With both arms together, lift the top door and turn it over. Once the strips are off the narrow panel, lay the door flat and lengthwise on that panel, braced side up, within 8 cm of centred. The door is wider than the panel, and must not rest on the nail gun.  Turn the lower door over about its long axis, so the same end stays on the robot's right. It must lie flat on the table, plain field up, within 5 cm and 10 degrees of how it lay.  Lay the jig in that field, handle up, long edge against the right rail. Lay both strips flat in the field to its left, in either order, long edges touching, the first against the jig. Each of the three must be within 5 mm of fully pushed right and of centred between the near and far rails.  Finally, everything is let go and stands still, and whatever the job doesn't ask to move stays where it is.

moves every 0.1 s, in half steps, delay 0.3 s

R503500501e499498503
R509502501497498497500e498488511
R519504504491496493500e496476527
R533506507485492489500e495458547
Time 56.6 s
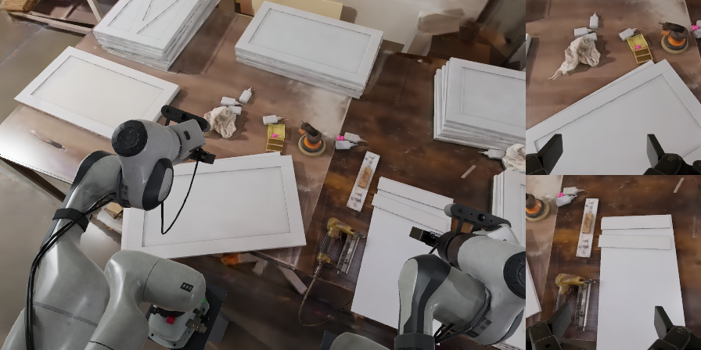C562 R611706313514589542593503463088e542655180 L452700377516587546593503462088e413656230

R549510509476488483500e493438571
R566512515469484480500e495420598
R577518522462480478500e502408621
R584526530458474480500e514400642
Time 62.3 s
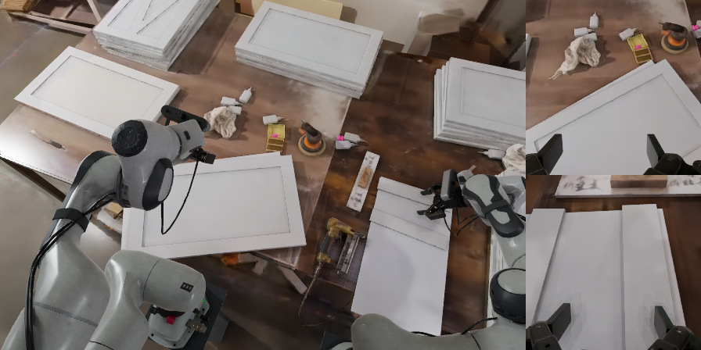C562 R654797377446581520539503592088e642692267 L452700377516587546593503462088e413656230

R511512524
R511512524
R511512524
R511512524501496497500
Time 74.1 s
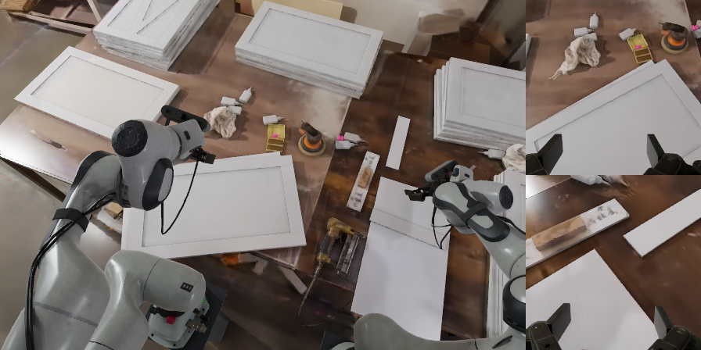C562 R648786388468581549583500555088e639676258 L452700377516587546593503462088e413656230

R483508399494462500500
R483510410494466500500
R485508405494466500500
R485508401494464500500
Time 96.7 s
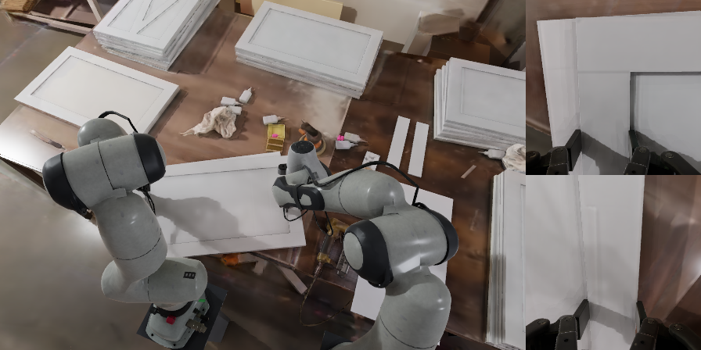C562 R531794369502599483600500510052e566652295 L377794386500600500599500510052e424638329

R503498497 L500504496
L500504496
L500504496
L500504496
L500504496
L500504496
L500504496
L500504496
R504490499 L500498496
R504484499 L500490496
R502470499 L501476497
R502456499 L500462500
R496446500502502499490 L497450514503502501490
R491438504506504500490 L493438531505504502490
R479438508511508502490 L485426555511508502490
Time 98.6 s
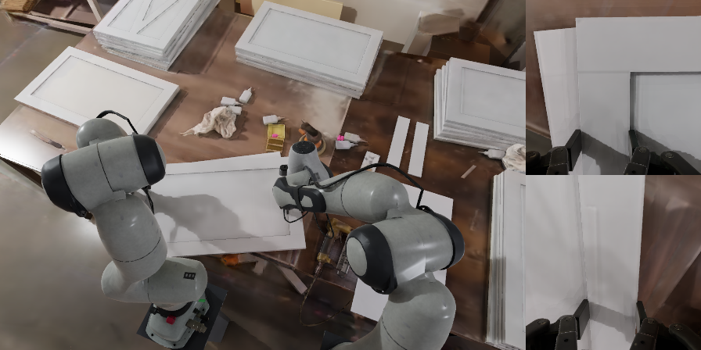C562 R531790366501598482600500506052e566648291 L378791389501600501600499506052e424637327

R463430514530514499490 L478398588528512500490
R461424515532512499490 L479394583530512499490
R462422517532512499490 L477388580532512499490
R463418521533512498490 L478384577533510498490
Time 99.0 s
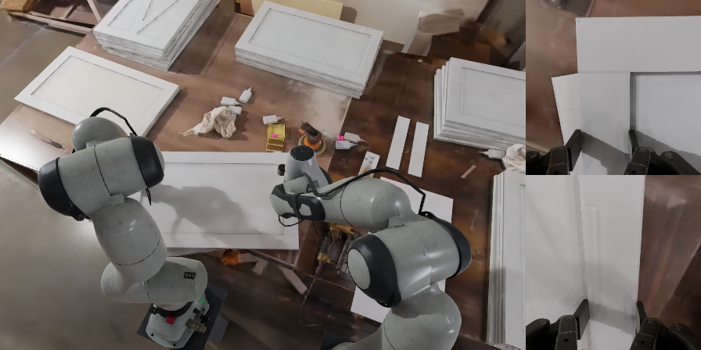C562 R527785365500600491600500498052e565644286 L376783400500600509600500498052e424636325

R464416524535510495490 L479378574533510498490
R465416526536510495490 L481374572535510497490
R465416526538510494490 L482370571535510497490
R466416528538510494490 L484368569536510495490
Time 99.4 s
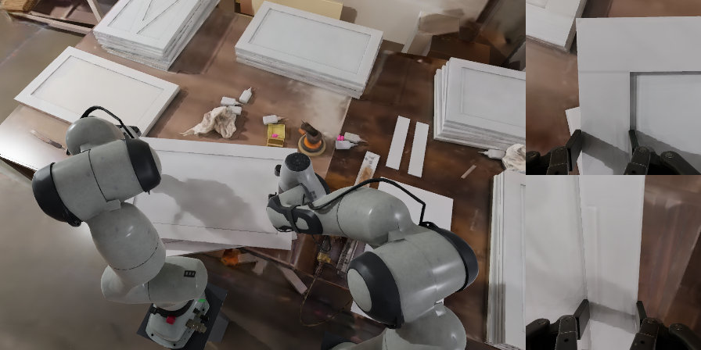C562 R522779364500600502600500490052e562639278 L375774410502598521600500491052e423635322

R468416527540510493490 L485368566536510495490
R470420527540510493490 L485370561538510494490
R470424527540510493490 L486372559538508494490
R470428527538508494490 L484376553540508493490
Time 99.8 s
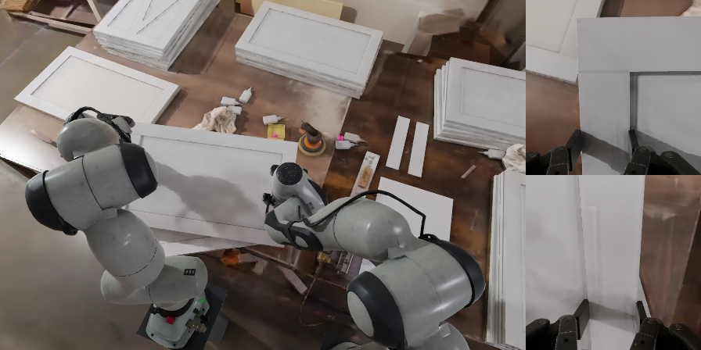C562 R518772364503599517599500484052e560635270 L373763418506594534599500484052e423633317

R470432529538508494490 L485378551540508493490
R471434530538508494490 L484378547540506493490
R471434530538508494490 L483376545541506495490
R472436532540506493490 L484376541542506492490
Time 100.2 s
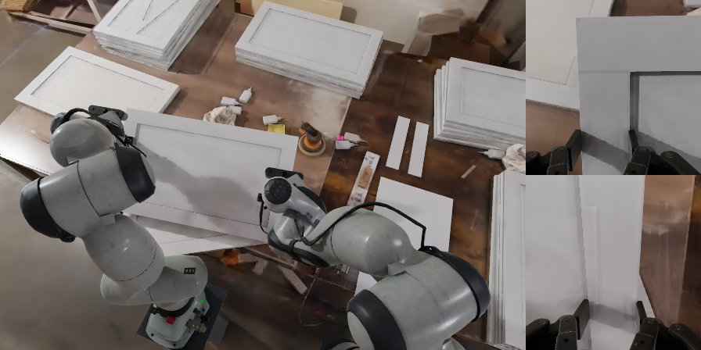C562 R515766365508594532598499479052e559633265 L373753425512587547598499479052e423632314

R474434533540506493490 L482376537542506492490
R475432535540506493490 L481378533542504492490
R476430537539504491490 L479378529544504492490
R476430539541504490490 L478378526544504492490
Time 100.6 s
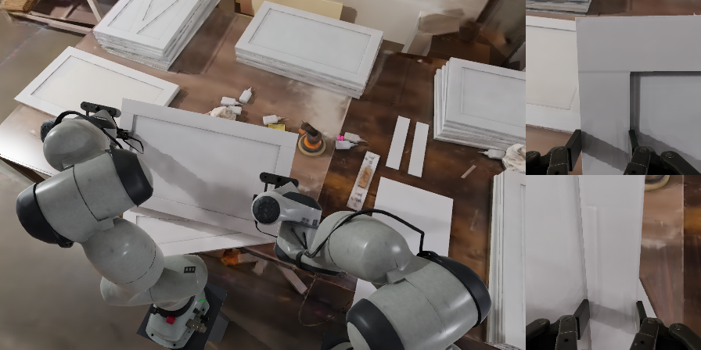C562 R512762365513588546597499474052e558632262 L372745429517578560597499475052e422631312

R475432540541504490490 L474378523544502492490
R475434540542502492490 L473378519544502492490
R475436542542502492490 L472380515544502492490
R478440543542502492490 L472384511546500491490
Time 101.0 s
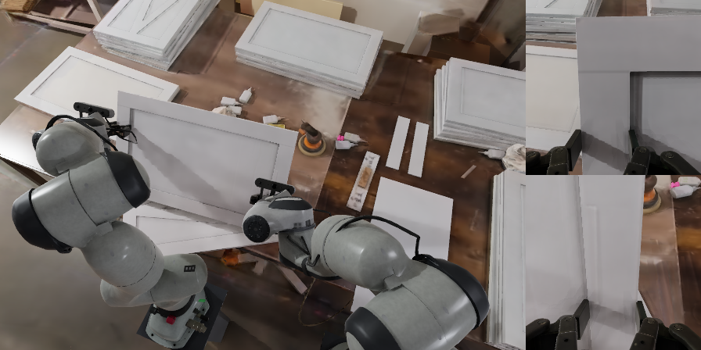C562 R511759366519579559596498471052e557631260 L372739432522567571596498472052e421631309

R477444541542500492490 L470390505546500491490
R477454541540500493490 L470396499546498491490
R476464537540500493490 L467402493545498494490
R476472537539500496490 L468408489545498494490
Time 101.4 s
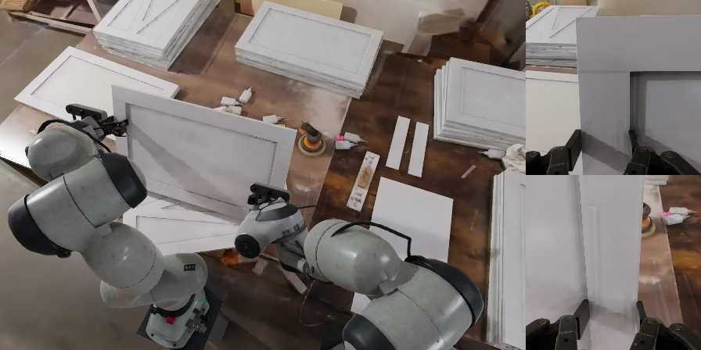C562 R511754369525566571595497469052e555632260 L372733433527554580595497469052e420630308

R476478539539500496490 L467412487545498494490
R478480538539498496490 L468418484545498494490
R479484540539498496490 L469424486545498494490
R479484536529500497490 L471432492535498495490
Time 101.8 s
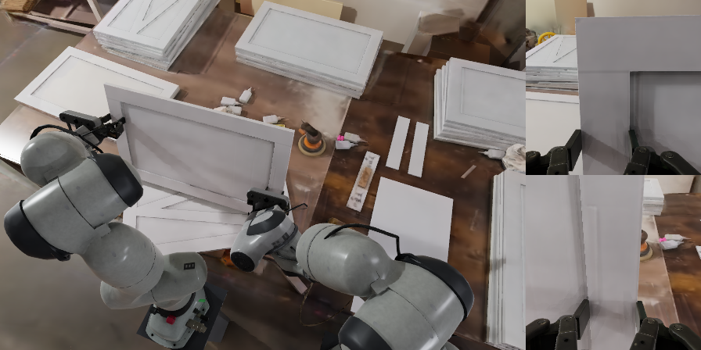C562 R511752371528552581595497469052e553632261 L371728432530538587595497469052e419630307

R479488536527500498490 L472438494533498496490
R480486538529500497490 L474438495535498495490
R481484540531500497490 L474438493536498495490
R480488538531500497490 L473440491536498495490
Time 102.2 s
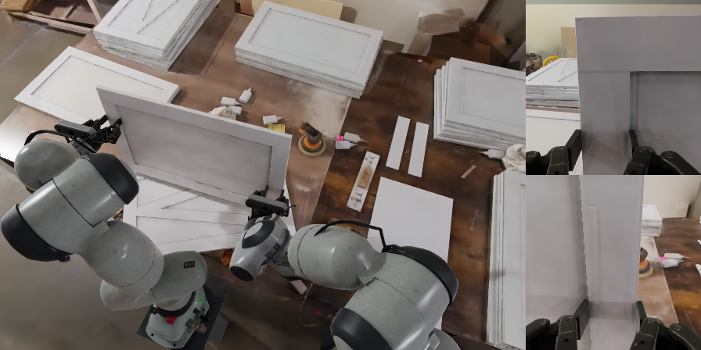C562 R512752372530539587595497469052e551634265 L370726429531525592595497469052e417631307

R479490534527498498490 L473444491533498496490
R479490534523498500490 L473442491529498497490
R476488533518498502490 L474440495523498500490
R475484531515500505490 L474436499522498500490
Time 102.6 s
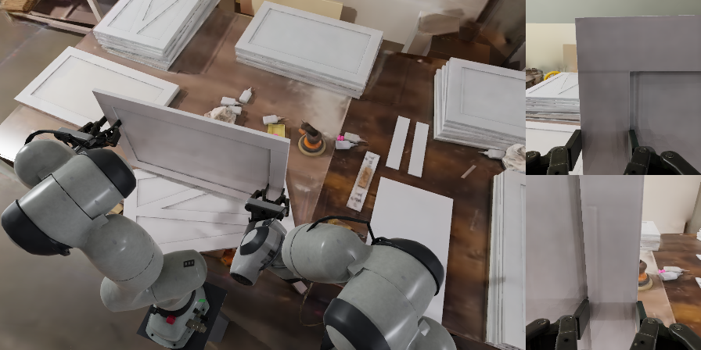C562 R513752374531527591595497469052e548637269 L369726427532512594595497469052e415632311

R475482529513500506490 L475434501518498502490
R475480529510500505490 L477432502518498502490
R477482528510500505490 L477434502518498502490
R476482526510500505490 L477436502516498502490
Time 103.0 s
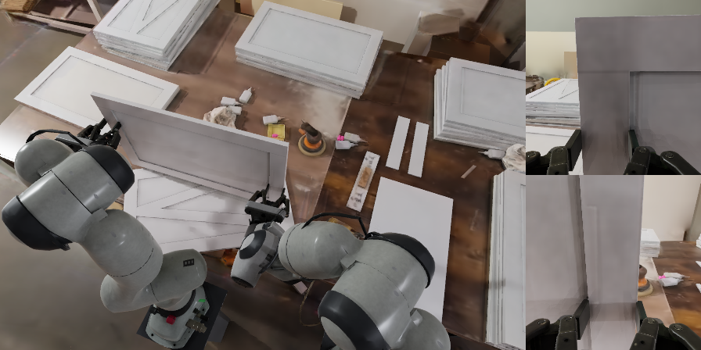C562 R513753375531523592595496469052e547638272 L369727426532509594595497469052e414633313

R480488521507500506490 L483446500514498503490
R487496511504500505490 L491462499510498503490
R496500506 L499476498
L506488498
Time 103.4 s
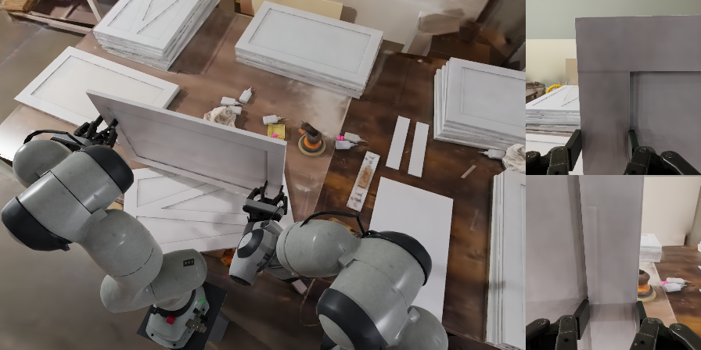C562 R511751377531520593595498469052e546639273 L367722427531504595595498469052e414633312

R505500496 L506496498
R505500496 L506500498
R505500496 L506502498
R504500494 L506502498
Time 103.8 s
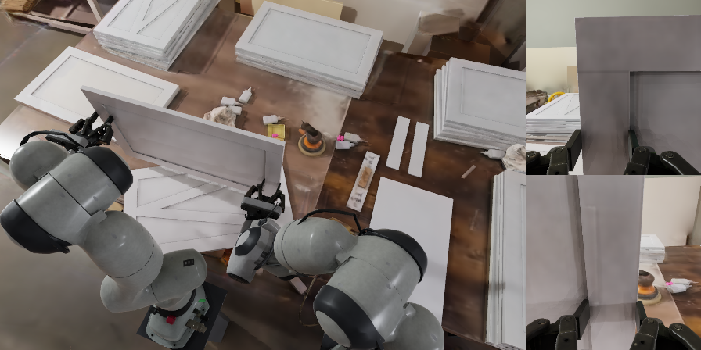C562 R509750379530519593595501469052e545640274 L365718427531501595595501469052e414633311

R504500494 L506502498
R502498495 L504502499
R500498496
R501496497
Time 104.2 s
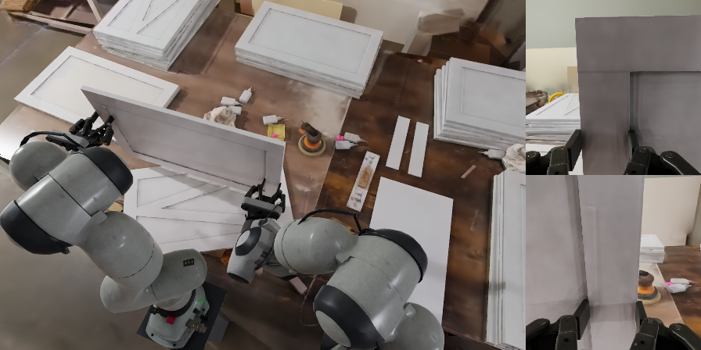C562 R509751379531519593595501469052e545640274 L366718427531501595595501469052e414632311

R499496498
R499496498
R499504498 L501508502
R499514498 L501516502
R499526498 L501528502
R497536499 L499538503
R496538500 L498538505
R494540502 L496540506
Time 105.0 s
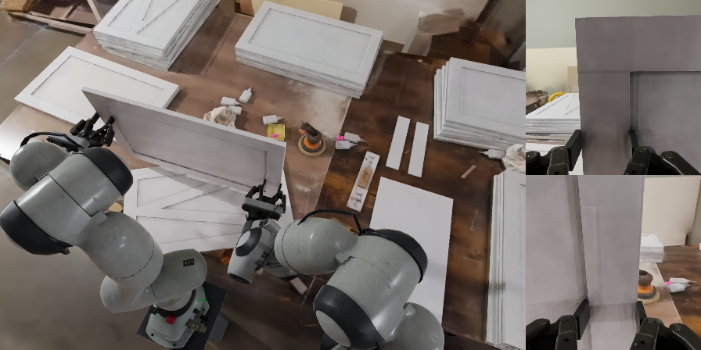C562 R510751378531519593595500468052e545640274 L366719426530501595595501470052e414632311

R493540503 L494538507
R491538504 L492536507
R489536504 L490534508
R488536507e500524539 L488532509
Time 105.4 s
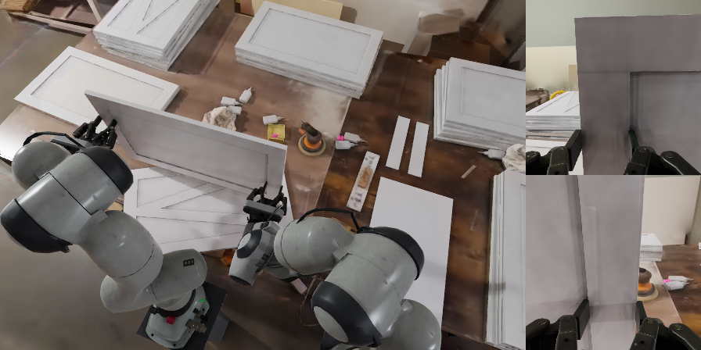C562 R511754378531519593595500468052e545641276 L367722426529502596596501471052e414633312

R488536507e502526540 L488532509
R486532508 L488528509
R486528508 L488524509
R485524506 L488518509
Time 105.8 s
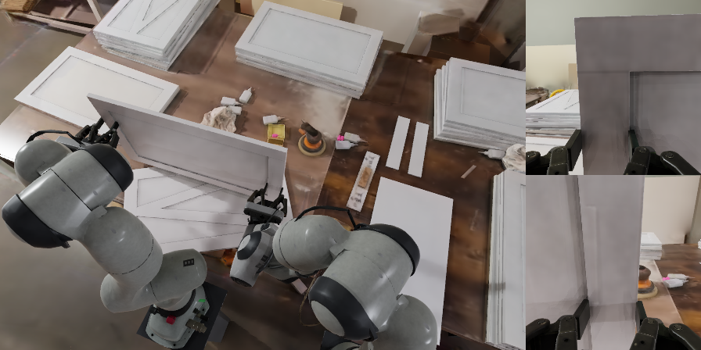C562 R511757377531519593595500468052e544642278 L368725426529502596596500471052e413634314

R485520506 L488514509
R485516506 L488512509
R487516505 L490512508
R491514504 L492512507
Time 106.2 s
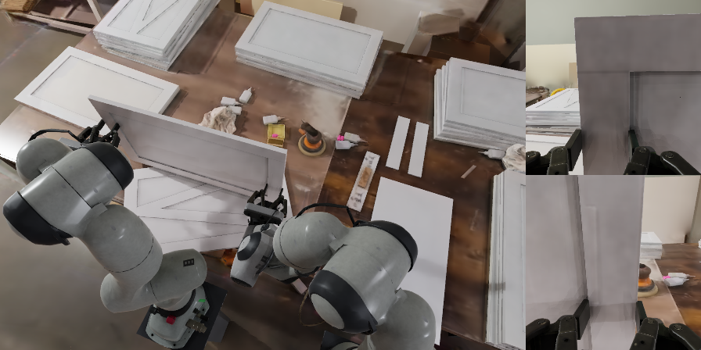C562 R511758377531518593595500468052e544644280 L367727426529502596596500471052e412634316

R495508504 L496508506
L500502504
hold
hold
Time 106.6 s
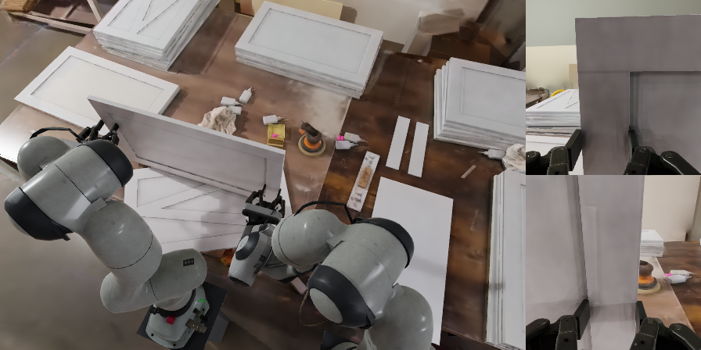C562 R510760378531519593595500468052e544645282 L366728426529501596596501471052e411635318

hold
hold
hold
hold
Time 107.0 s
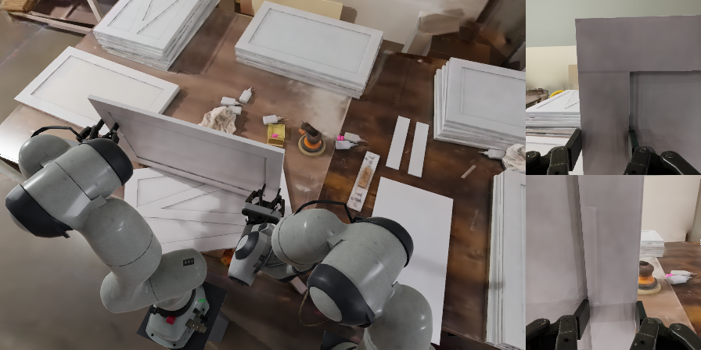C562 R509760379531519593595500468052e544646283 L366729427530501595595501470052e411636319

R501502497
R501502497
R501502497
R501502497 L503500497497502499525
R501502497 L503500497497502499525
R503502497 L503500497497502499525
R500502496 L507506495497502499518
R500502496 L517526489
R500502496 L520536490494500500500
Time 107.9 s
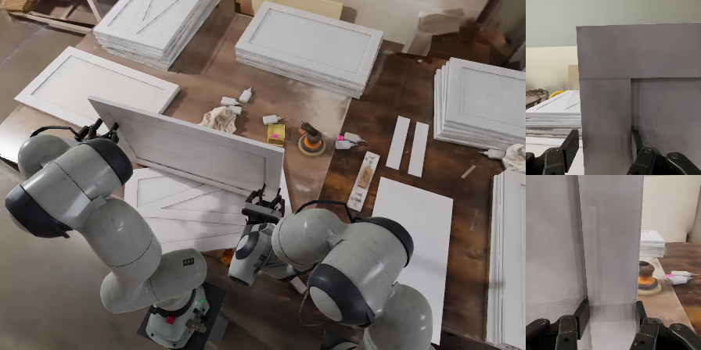C562 R509760379531519593595500469052e544646283 L365727428530500595595501470066e411636319

R500502496 L518534491
R500502496 L513528495
R500502496 L509518501
R500502496 L504510505
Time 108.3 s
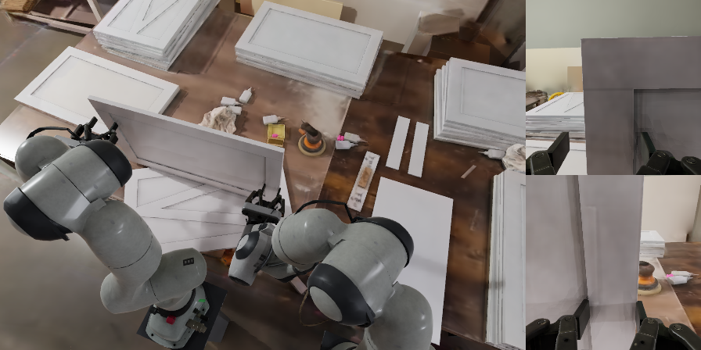C562 R509760379531519593595500469052e544646283 L365726427531500595595500469076e411635318

R500502496 L500506506
R500500496 L498502505
L482496477498498501500
L470492449493496498500
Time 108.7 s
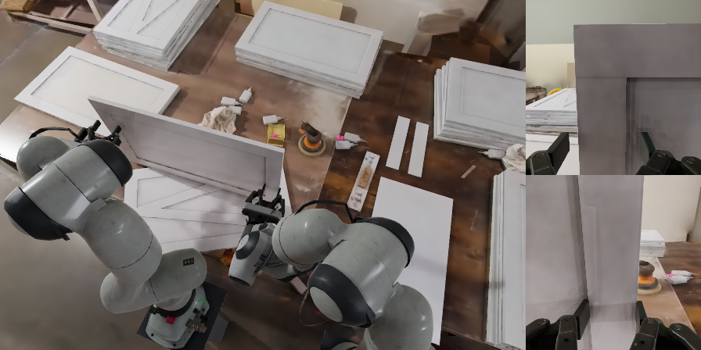C562 R509760379530519593595500469052e544645282 L367728426531502595595499469076e411635318

L468488439493498498500
L462466452482492492500
L459444471469486486500
L457424489459482484500
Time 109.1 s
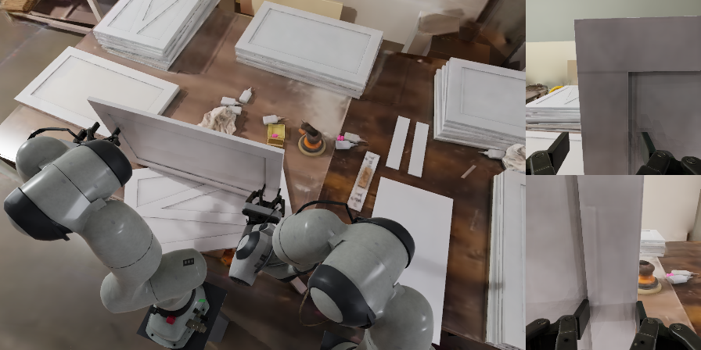C562 R510760378530519593595500469052e544645282 L365730424530504595595500470076e411635317

L458408497457480482500
L458404503457480482500
L459412505457478482500
L455422506457478482500
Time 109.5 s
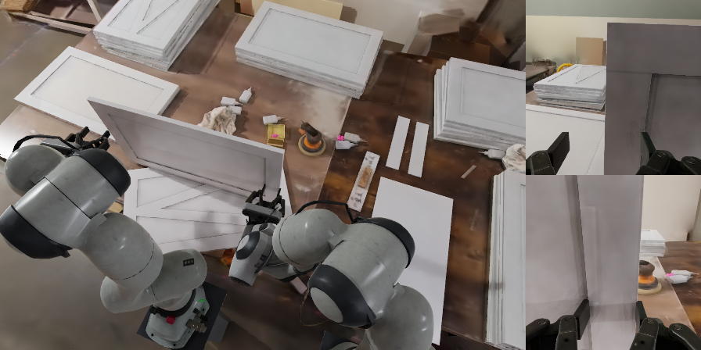C562 R510760378530519593595500469052e544645282 L357727420524521595597493477076e414632308

L454430509457478482500
L453434512455478483500
L451438512455478483500
L451438512455476483500
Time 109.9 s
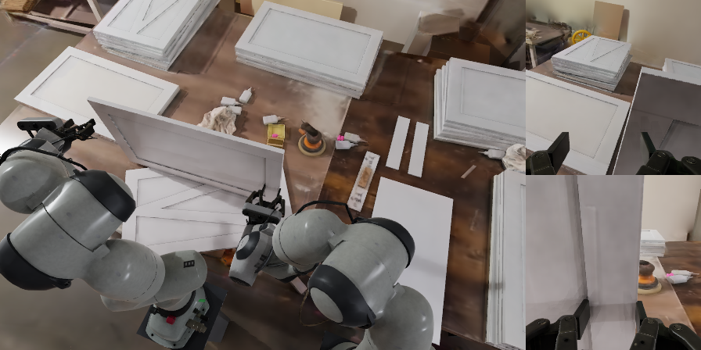C562 R510760378530519593595500469052e544645282 L350715420517542589598482490076e420629295

L449438513455476483500
L454442509455474483500
L458448508452472482500
L487464505455468483500
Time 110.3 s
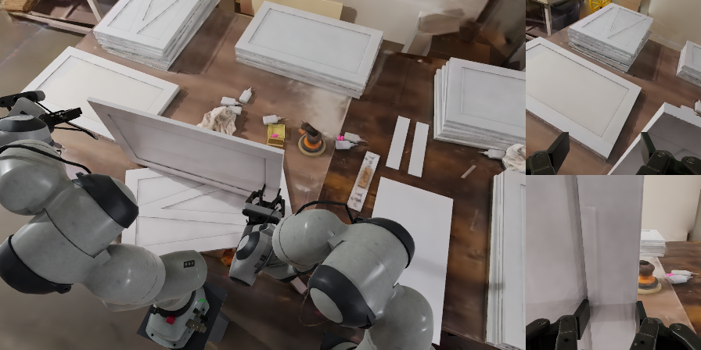C562 R509760378530519593595500469052e544645282 L344706421511562578597476505076e421628294

L510474503456462487500
L543490501466458490500
L571496494474458493500
L574498486483462494500
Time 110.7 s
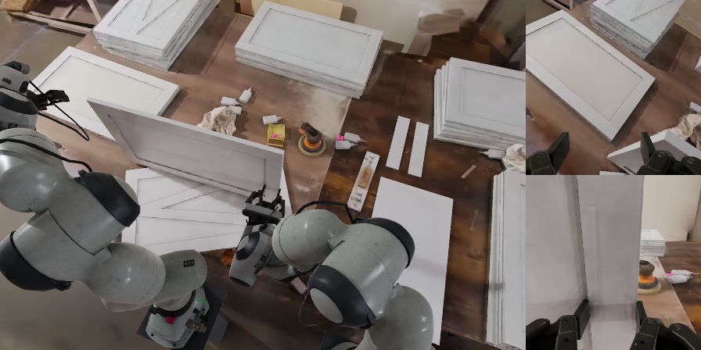C562 R509760378530519593595500469052e544645282 L340696421505577564594475524076e422628295

L582498475489464498500
L588500466489462500500
L592504460490460502500
L596504461490460502500
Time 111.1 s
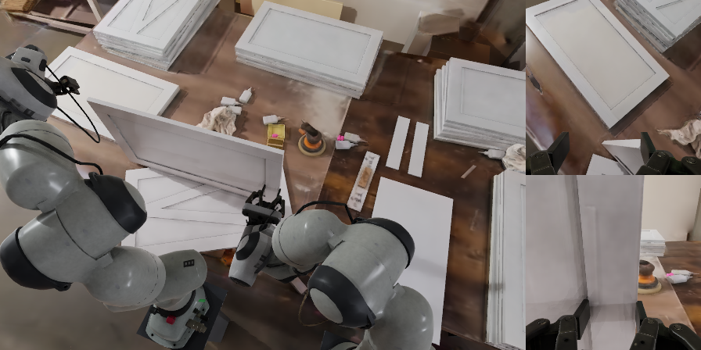C562 R509760378530519593595500469052e544645282 L349694424495585553587478544076e424628293

L594504461490460502500
L588506462491460504500
L586506462491458504500
L583508459489458504500
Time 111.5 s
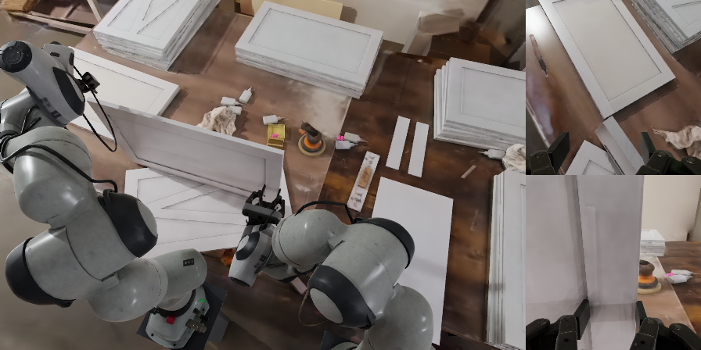C562 R509760378530519593595500469052e544645282 L364693422485587547579482559076e430627286

L582508458486456503500
L580506456486456503500
L576504458487456505500
L575502460487456505500
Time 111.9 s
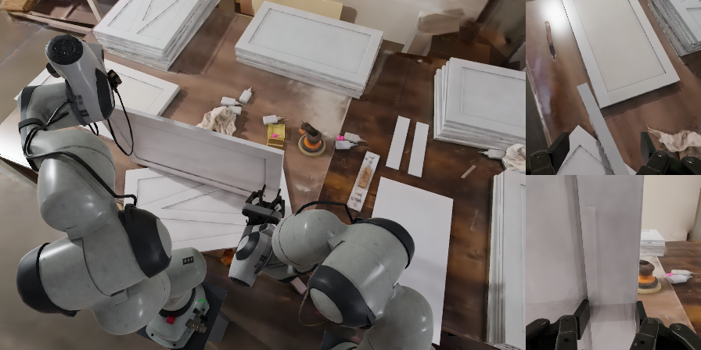C562 R509760378530519593595500469052e544645282 L379693421475588541568486572076e436628282

L573500461488454507500
L572498466486454508500
L569496469488456507500
L548518475490462506500
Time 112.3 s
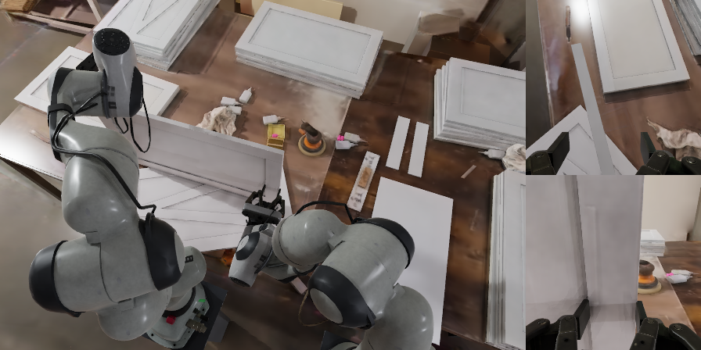C562 R509760378530519593595500469052e544645282 L395694418467589531554491583076e441628280

L524538484491470505500
L504552488493476503500
L493550492493480503500
L486548492494484502500
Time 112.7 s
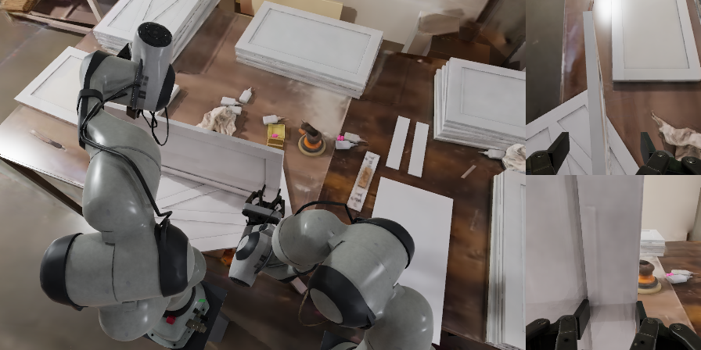C562 R509760378530519593595500469052e544645282 L410695414460589522539496592076e444628281

L483542496496488501500
L483536496496490501500
L484532498499490503500
L484530498499490503500
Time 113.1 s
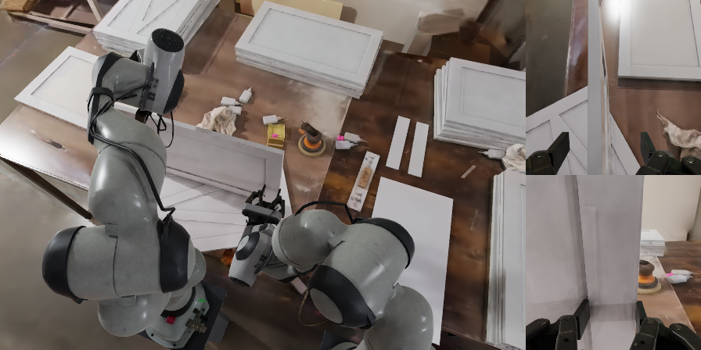C562 R509760378530519593595500469052e544645282 L411700414459589518536498593076e444628282

L485530499499490503500
L485530499499490503500
L485528501499490503500
L485522501501492502500
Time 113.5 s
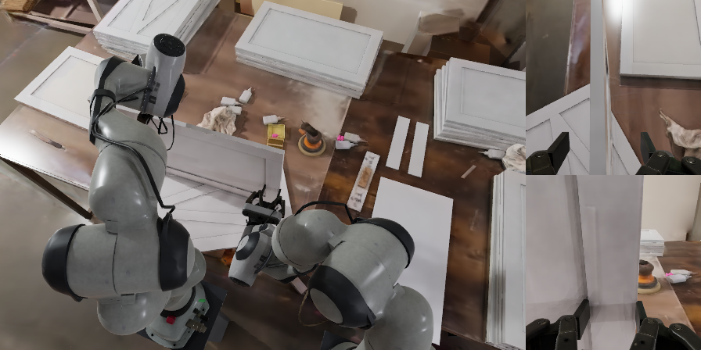C562 R510760378531520593595500469052e544645282 L411704413459589517535498594076e444628283

L484518502501492502500
L483514500499490503500
L482510498498490501500
L485510499498490501500
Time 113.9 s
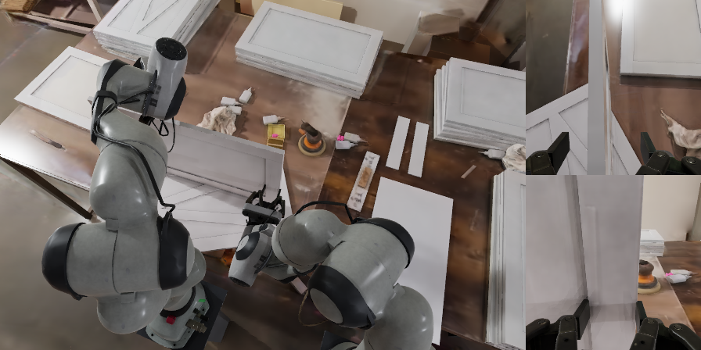C562 R510760378531520593595500469052e544645282 L411706413459589517535498594076e444628284

L485510499498490501500
L487508499498492501500
L494506500
hold
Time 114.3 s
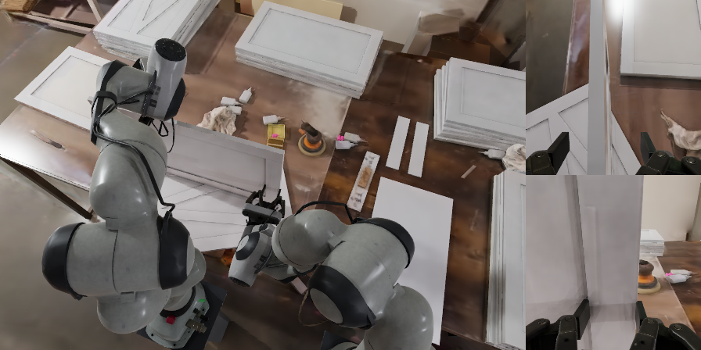C562 R510760378531520593595500469052e544645282 L410707413458589517534498594076e444628284

hold
L500494500
L499494498
L499496498
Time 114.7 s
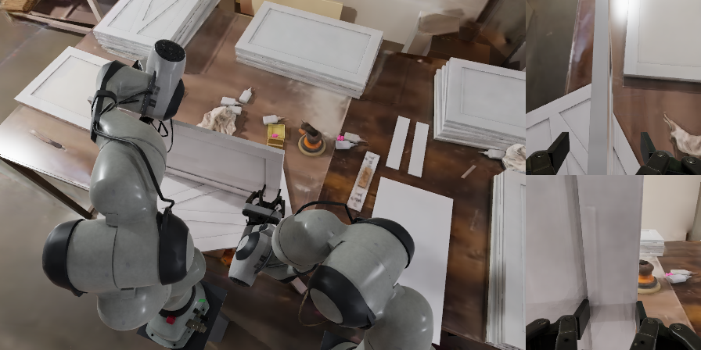C562 R510760378531520593595500469052e544645282 L409709413458589515532498595076e444628285

hold
hold
hold
hold
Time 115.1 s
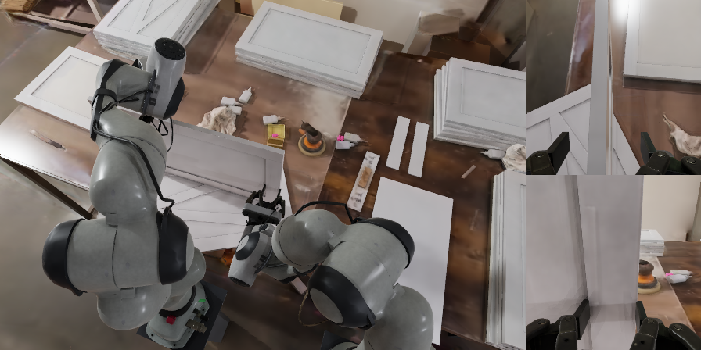C562 R510760378531520593595500469052e544645282 L409708414458589515531499595076e444628285

R499500503500500500521 L500502500500502500460
R499500503500500500521 L500502500500502500460
R499500503500500500521 L500502500500502500460
R497506499497498499514 L500502500500502500460
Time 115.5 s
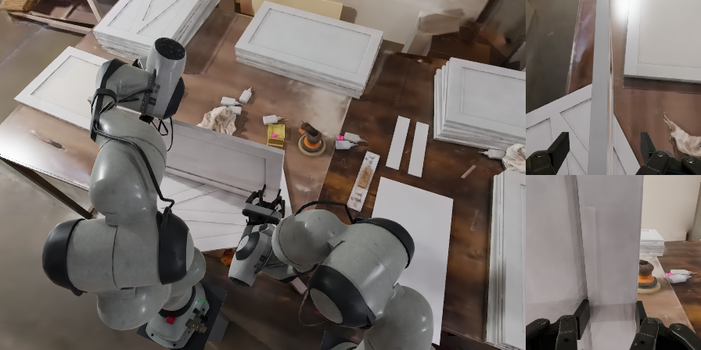C562 R510760378531520593595500469052e544645282 L409708413458589515531499595076e444628285

R495514491495496498500 L500500500500502500460
R494518490495496498500 L500500500500502500465
R494518490495496498500 L500500500500502500478
R494516490495496498500 L500500500500502500484
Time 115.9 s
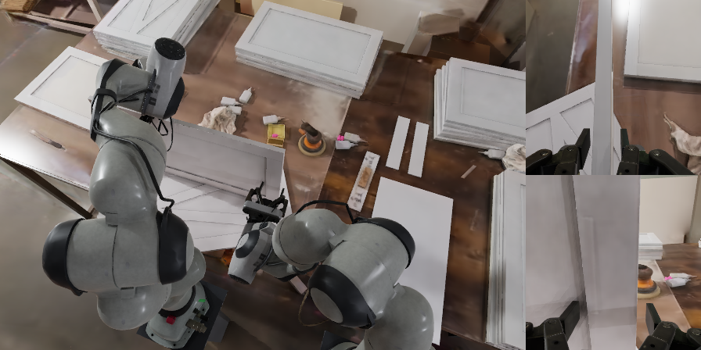C562 R510758380532518593594502467073e544645282 L409708413458589515531499595029e443628285

R495512491 L500500500500502500484
R496506495 L500500500500502500484
R496502500
hold
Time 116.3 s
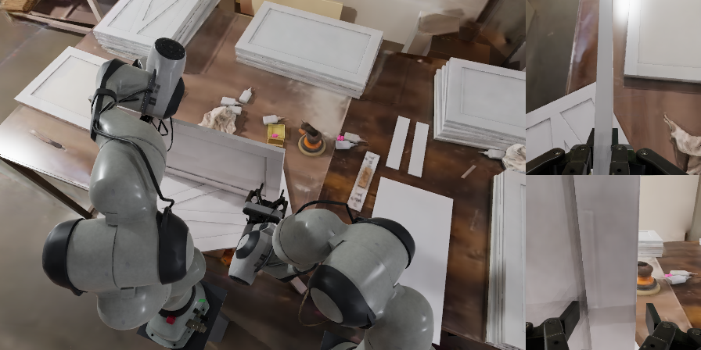C562 R510760379531519593595501468073e544645282 L408708413458589515531499595017e443628285

hold
hold
R494498472493502505500
R492496441487506509500
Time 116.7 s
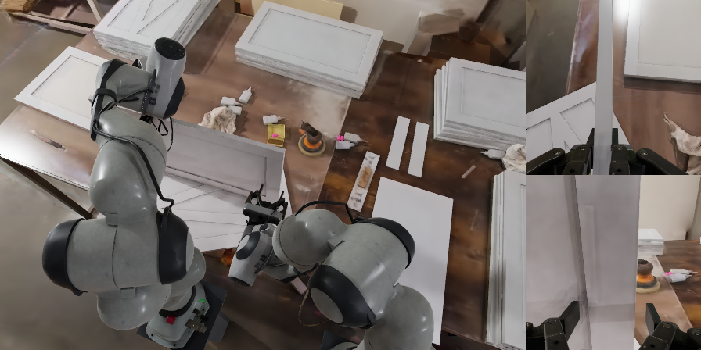C562 R510760378531520593595501468073e544645282 L408708413458589515531499595017e443628285

R497494441487508509500
R516488447480514516500
R536490460474518521500
R550492468467522526500
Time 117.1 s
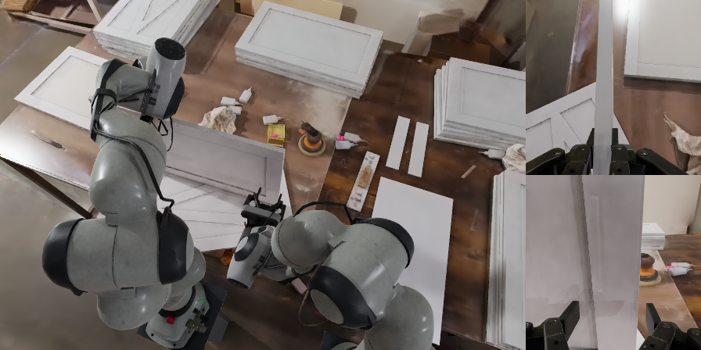C562 R508763375530524592595501468073e545645281 L408708413458589515531499595017e443628285

R556490472466524528500
R556492472466524528500
R552494469464524529500e549462445
R549498466464524529500
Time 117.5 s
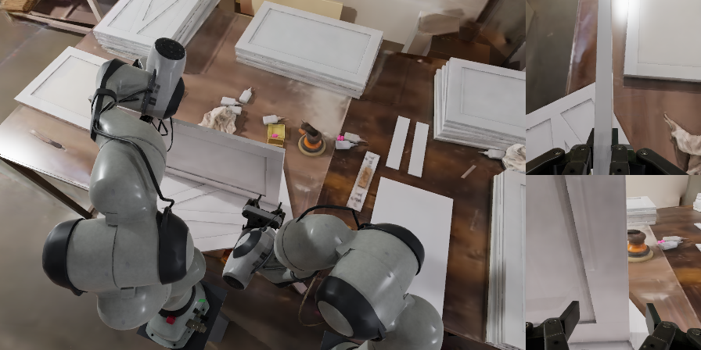C562 R509766369533541585592506461073e547641277 L409708413458589515532499595017e443628285

R549500466464524529500
R549502466464526529500
R547500467466526528500
R543500468466524528500
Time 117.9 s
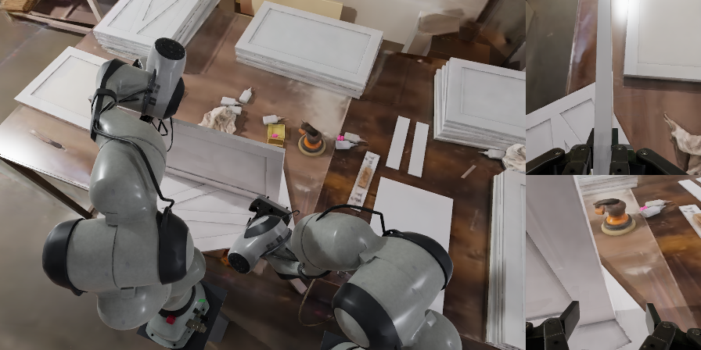C562 R515768366534562570586510450073e554637272 L409708413458589515532499595017e443628285

R543500468466524528500
R546500469466524528500
R547500471467526530500
R546500474468526529500
